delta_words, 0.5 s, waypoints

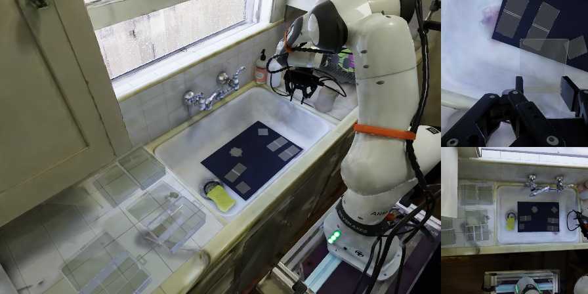R 347 777 1030, 1 100 -1, -89 1 45, 46. Camera 868, 0 73 69, 100 0 0

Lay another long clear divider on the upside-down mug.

R right 124 up 52 away 16 cw 26 close 40
